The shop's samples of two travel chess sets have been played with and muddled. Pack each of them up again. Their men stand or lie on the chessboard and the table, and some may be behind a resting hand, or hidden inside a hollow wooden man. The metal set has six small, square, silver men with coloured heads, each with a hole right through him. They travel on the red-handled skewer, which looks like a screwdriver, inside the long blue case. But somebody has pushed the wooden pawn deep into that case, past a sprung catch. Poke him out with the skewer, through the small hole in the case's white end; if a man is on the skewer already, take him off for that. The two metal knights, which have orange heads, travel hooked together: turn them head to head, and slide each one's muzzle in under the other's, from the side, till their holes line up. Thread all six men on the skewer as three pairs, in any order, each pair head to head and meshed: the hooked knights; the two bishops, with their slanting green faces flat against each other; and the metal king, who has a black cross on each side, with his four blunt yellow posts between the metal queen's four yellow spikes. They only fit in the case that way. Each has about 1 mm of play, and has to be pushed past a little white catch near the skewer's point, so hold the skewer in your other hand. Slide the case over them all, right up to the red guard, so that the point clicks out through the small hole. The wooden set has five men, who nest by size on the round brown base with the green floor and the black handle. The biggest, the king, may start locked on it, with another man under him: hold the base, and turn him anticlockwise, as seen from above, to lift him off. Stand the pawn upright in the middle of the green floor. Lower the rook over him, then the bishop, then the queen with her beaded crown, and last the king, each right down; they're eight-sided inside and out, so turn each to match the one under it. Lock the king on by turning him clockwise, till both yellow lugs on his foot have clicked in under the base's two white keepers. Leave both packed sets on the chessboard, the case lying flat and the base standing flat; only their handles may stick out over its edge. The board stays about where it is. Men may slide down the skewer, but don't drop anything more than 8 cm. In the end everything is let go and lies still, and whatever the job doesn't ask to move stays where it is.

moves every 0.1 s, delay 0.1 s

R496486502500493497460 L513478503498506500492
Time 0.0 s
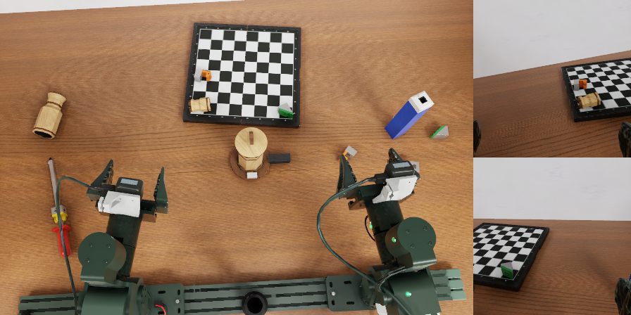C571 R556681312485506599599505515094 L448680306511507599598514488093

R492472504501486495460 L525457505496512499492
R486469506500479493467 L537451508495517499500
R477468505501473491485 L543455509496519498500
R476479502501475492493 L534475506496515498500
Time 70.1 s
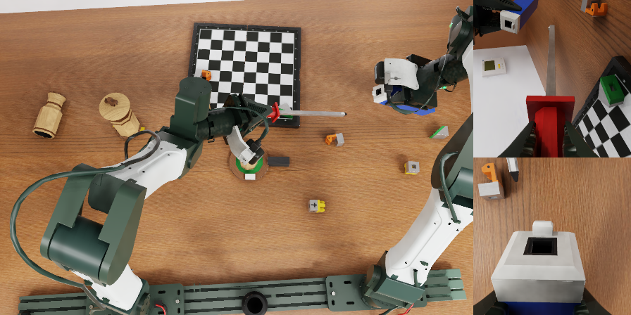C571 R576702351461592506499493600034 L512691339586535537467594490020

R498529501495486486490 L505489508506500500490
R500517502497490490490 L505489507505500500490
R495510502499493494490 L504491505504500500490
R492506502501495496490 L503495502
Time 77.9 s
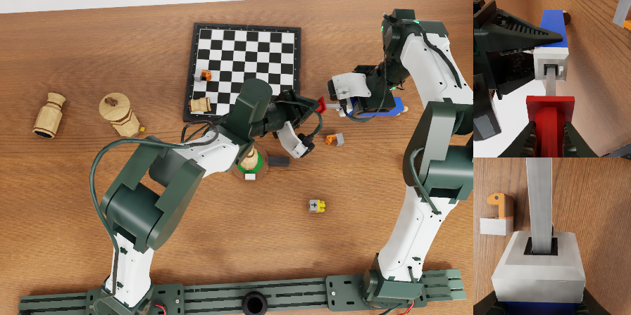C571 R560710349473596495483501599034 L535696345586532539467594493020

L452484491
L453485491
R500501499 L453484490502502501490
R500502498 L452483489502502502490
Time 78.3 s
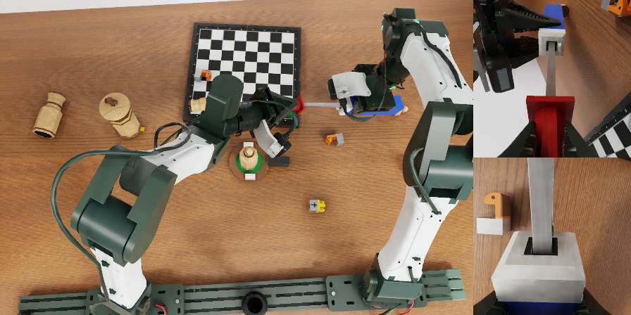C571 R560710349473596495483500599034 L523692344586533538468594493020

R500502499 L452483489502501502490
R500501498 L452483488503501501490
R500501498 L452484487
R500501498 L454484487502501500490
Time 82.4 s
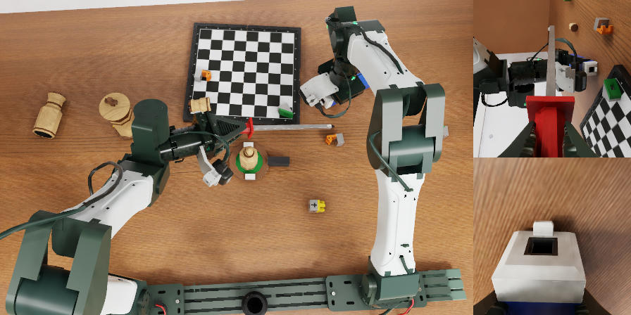C571 R555725365507600503453501588041 L499683326592522534479598494020

R500500500500500500532
hold
hold
hold
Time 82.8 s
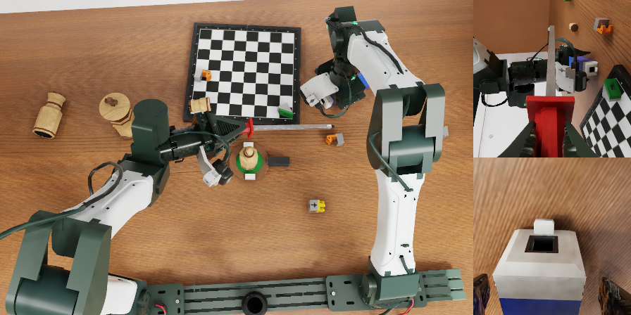C571 R555725365507600503453501588073 L499683326592522534479598494020

hold
R498483506504500501500
R497465512508500501500
R496450511508500501500
R495434510508500501500
R481442512506504507483
R467458513504508513483
R469475511503508512491
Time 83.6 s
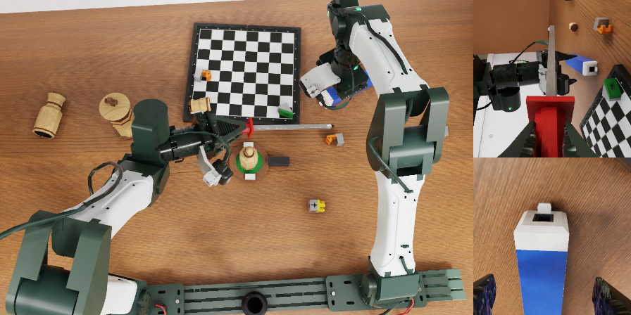C571 R552712366504600504454499589057 L499683326592522534479598494020

R462489508500510515500
R458496506498512518500
R461495506498511517500
R457492505498512519500
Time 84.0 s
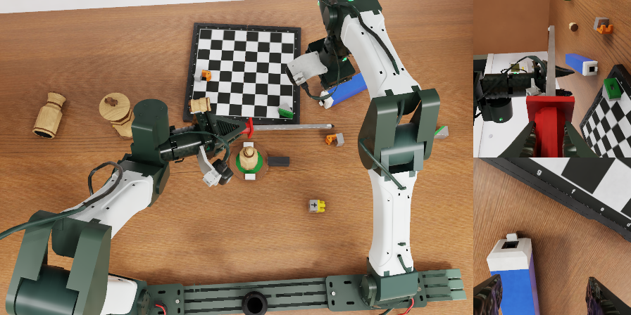C571 R541711368492600503461494592056 L499683326592522534479598494020

R454490506497513521500
R459491505497512519500
R456492504496512520500
R453493504495513521500
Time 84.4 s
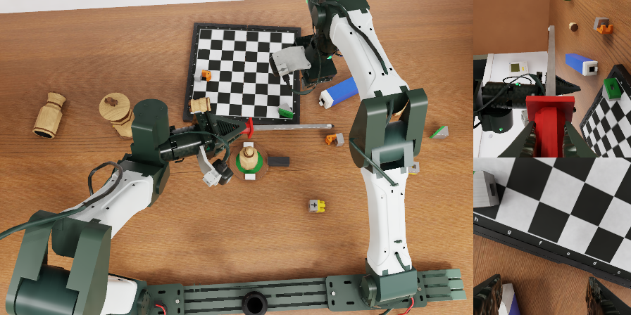C571 R530711369477597502472492596056 L499683326592522534479598494020

R458492504496512518500
R455492505496513519500
R453491505495514521500
R460491503495512519500
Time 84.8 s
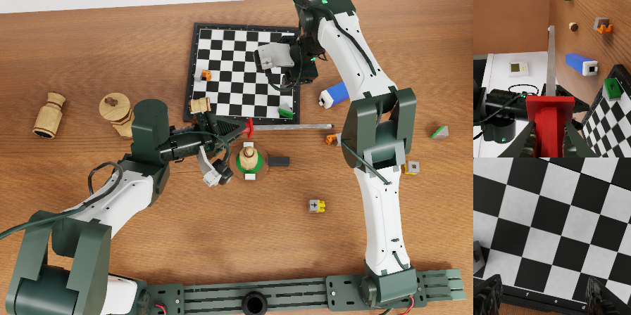C571 R517710371462593504483489598056 L499683326592522534479598494020

R459489501494512519500
R457488501493512520500
R460488500493511519500
R458492498491511520500
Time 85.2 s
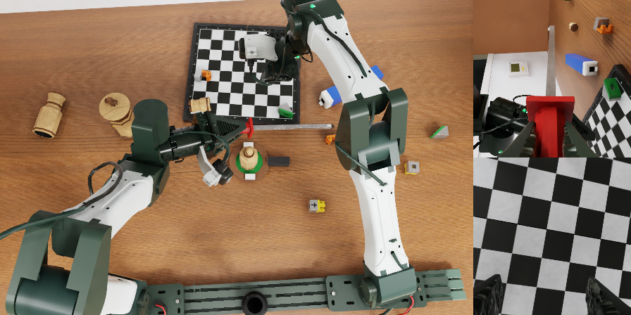C571 R504708374448585508495488599056 L499683326592522534479598494020

R456495498490512520500
R463495497490511518500
R461493496490511518500
R461491498490511518500
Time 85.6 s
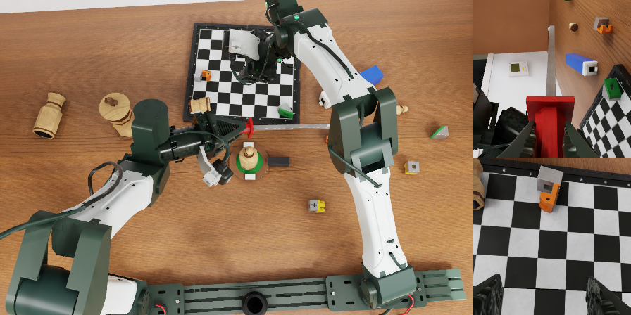C571 R492710376436576512506490599056 L499683326592522534479598494020

R463488498490511518500
R474487495491507513500
R482494494491505509500
R485496498495503507500
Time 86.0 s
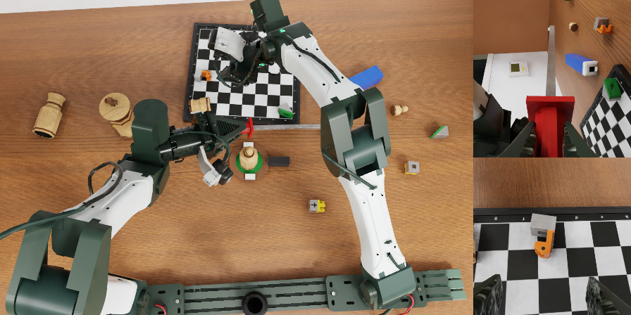C571 R483710376429569514515496599056 L499683326592522534479598494020

R485501499496502506500
R486506497495502504500
R488509497495501504500
R490508498495501503500
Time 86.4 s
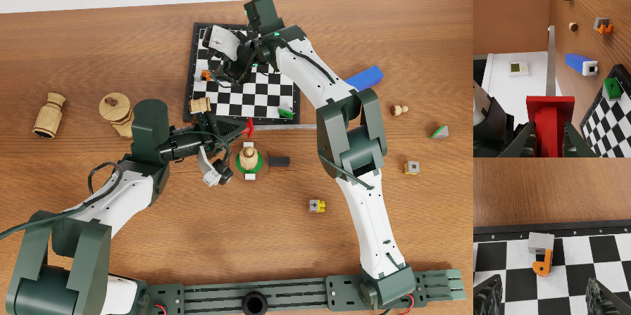C571 R479711376427567515517497598056 L499683326592522534479598494020

R492506499496501503500
R491503500497501504500
R490500501498501504500
R492499500498501503500
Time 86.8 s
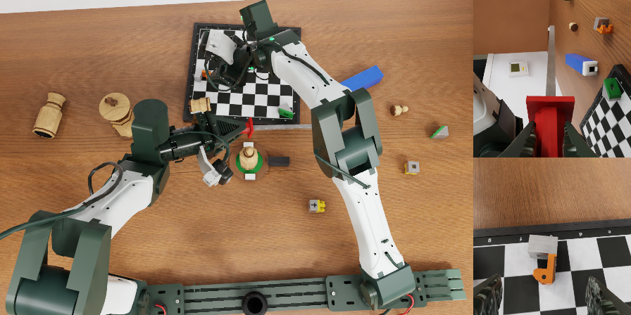C571 R477714377426566515518498598056 L499683326592522534479598494020

R494500499497500503500
R496498500498500503500
R497497501498500503500
R497495501499500503500
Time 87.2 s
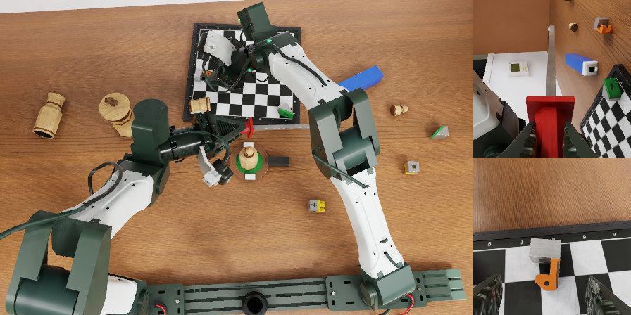C571 R476715376426566514518499598056 L499683326592522534479598494020

R497494501499500503500
R497494501
R498495501
R498495502
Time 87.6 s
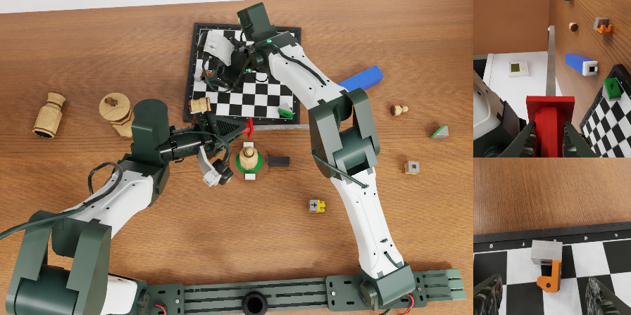C571 R476715376425565513519501598056 L499683326592522534479598494020

R499495502
R500497502
R501498501
R501499501
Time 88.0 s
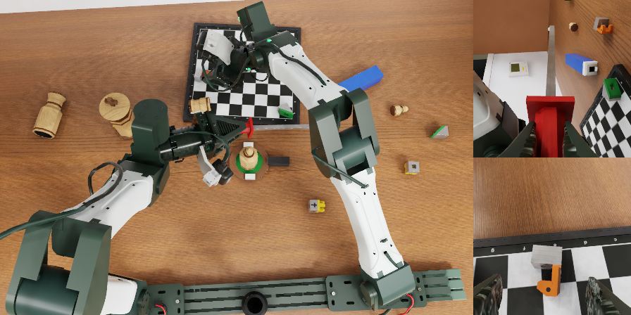C571 R475714376425564513518501598056 L499683326592522534479598494020

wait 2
R492508502500503500500
R483517503501507501500
R481526501499507500500
R484537494494505497500
R494536493493504495500
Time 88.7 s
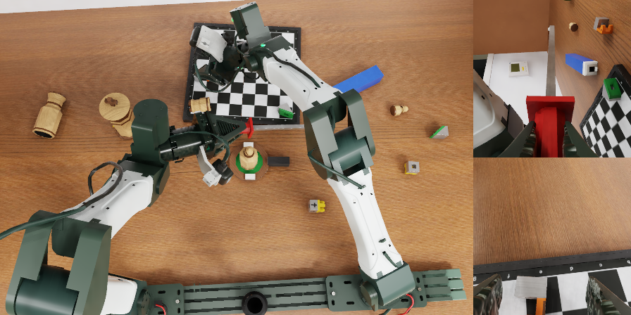C571 R468715378422560519522497598056 L499683326592522534479598494020

R500525498495504496500
R502508502499503497500
R501501502
R501501502
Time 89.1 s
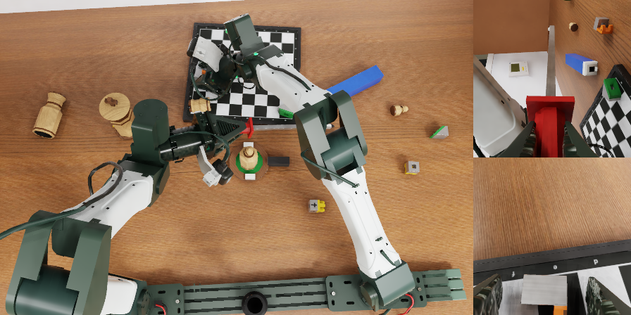C571 R468721377424563518523501597056 L499683326592522534479598494020

R501502502
R501501501
hold
R500502499499500499460
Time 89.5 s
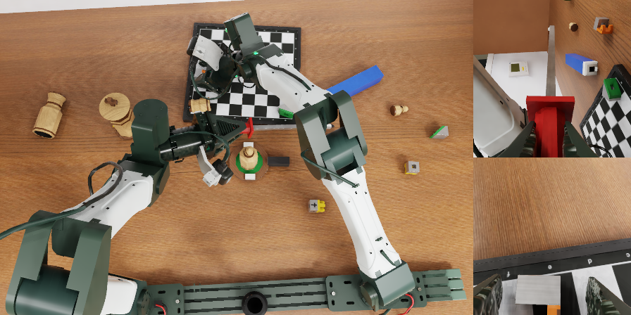C571 R469721378425564519525500597056 L499683326592522534479598494020

R500501499499500500460
R499501499500500500465
R499502499500500500477
R499502499500500500477
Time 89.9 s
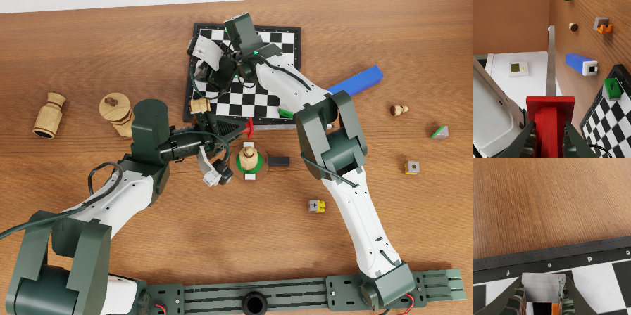C571 R469721378426564519525500597024 L499683326592522534479598494020

R500502499500500501477
hold
R502503498
R502489498500500500490
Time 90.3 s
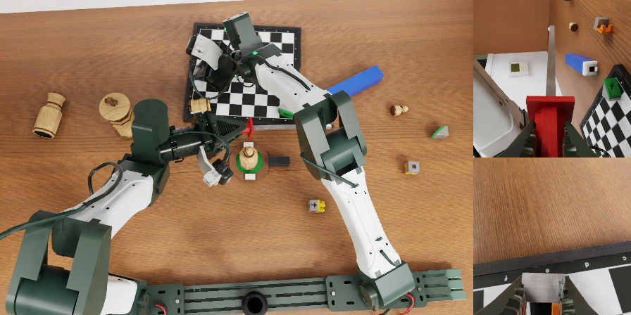C571 R468721378425563520525499597024 L499683326592522534479598494020

R501473500502500501490
R500469501503500502490
R503455501505499502490
R506441502508499502490
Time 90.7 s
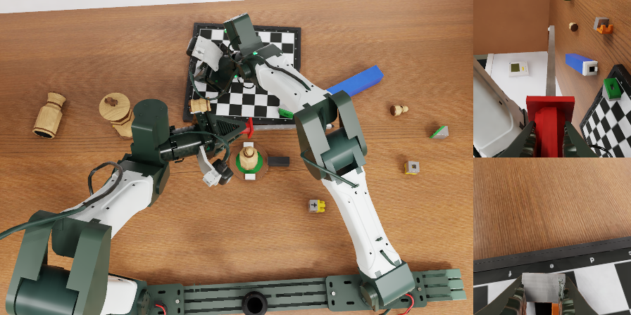C571 R469721377426565518525501597024 L499683326592522534479598494020

R506435503510499503490
R512430503516498503490
R520435500519497502490
R524442500521497501490
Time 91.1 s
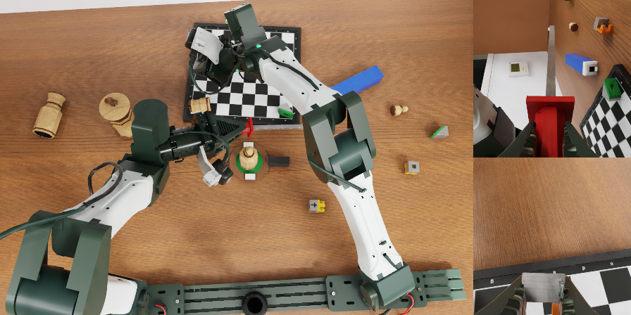C571 R470708376424562522523494597024 L499683326592522534479598494020

R530443502523497500490
R532444501525497500490
R528450500522497500490
R529450499524497499490
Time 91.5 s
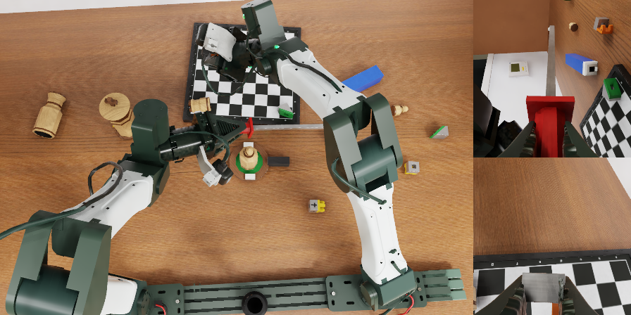C571 R478696375423556531520476595024 L499683326592522534479598494020

R531451498526496499490
R526459498521497499490
R529457498523497499490
R531456496526496499490
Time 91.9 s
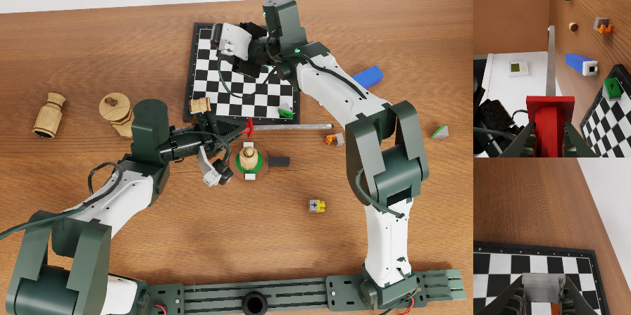C571 R485688375423550539518457589024 L499683326592522534479598494020

R536454493529495499490
R537451493530494499490
R532456492527494499490 L491499488496499499490
R527462491524494498490 L482498475491498498490
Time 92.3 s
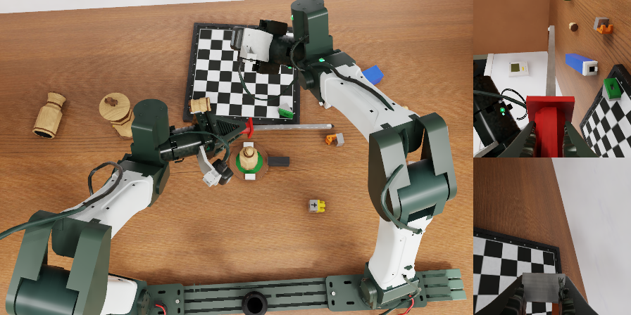C571 R496678374422538549515435575024 L498683326591522534479597493020

R523467490521494498490 L476496465488498497490
R518472491517495499490 L484493471491501496490
R521469491519495499490 L483492472488501495490
R525467490522495499490 L479493470483501494490
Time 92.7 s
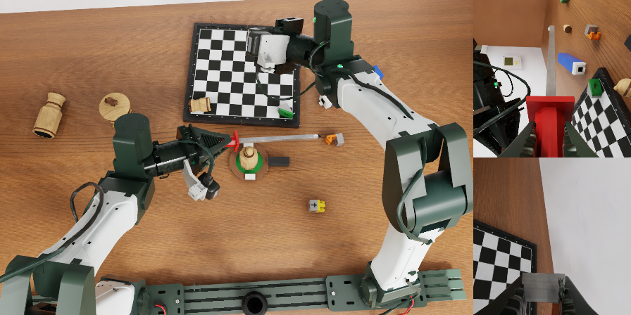C571 R502674373420531551511424564024 L490682318590526536480596480020

R523469491520496499490 L482492473486501494490
R526471491522495499490 L485481484488502493490
R528474490524494499490 L485478491485502492490
R533477489525494498490 L483471500485500491490
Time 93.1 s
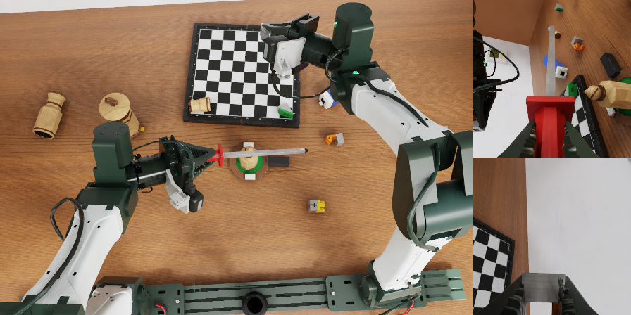C571 R510669373418520554509412547024 L482683311589530533486588455020

R534478488526494498490 L484466506487500490490
R533479487527493498490 L487470509485500490490
R532481487526493498490 L488473512484500489490
R532485486525493497490 L490475517483500489490
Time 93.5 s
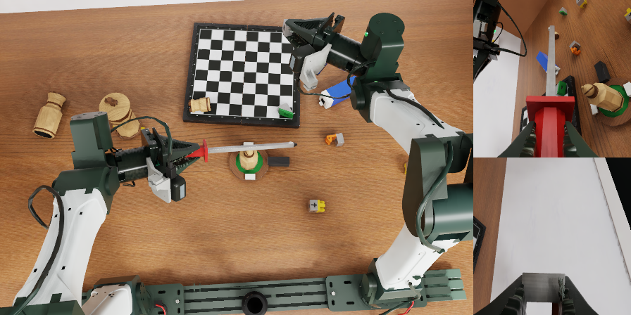C571 R521664372416505554507402520024 L476676313590531531496577436020

R531491486524493497490 L491476519482499489490
R530500487523493497490 L493477524482499488490
R529510488521493498490 L494477527480498488490
R507514488512494498490 L498477534478498487490
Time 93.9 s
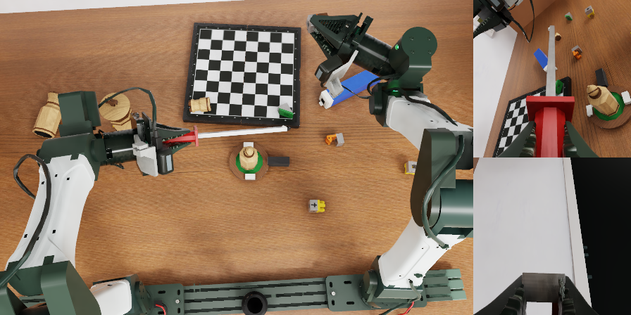C571 R531659368413489548504401485024 L472672320591530527504560420020

R486513488503496499490 L502477539477497487490
R483504491 L506478541479497487490
R489499495 L509479540480498488490
R500496499503502500490 L513480539481499489490
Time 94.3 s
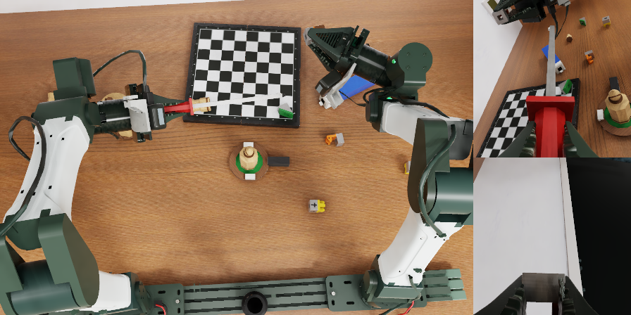C571 R527663365410489543504401485024 L471668334592529527513543411020

R503496501503503500490 L514483530485500490490
R503497501502503500490 L514485526487501491490
R503497501502503500490 L513486522488501492490
R503496501502502500490 L513487521491502493490
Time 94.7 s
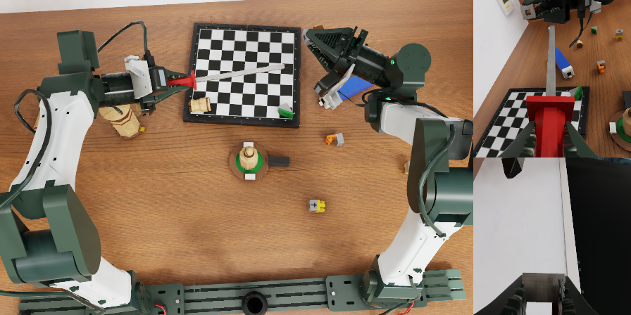C571 R527663365410489543504401484024 L472666345592527527518530407020

R502495501 L513488516493502493490
R502495500 L512489514494502494490
R501495500 L512490510494503494490
R501496499 L511490509496503495490
